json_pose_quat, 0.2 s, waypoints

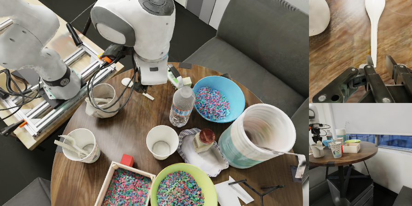R 405 159 62, -10 -1 -100, -9 100 0, 27. Camera 660 -93 651, -30 34 -89, 74 67 1
{"arm": {"position": [0.405, 0.159, 0.062], "rotation": [0.050, 0.044, -0.998, 0.002], "gripper": 0.027}}

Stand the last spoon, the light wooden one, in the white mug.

{"arm": {"position": [0.404, 0.158, 0.058], "rotation": [0.050, 0.056, -0.997, 0.003], "gripper": 0.028}}
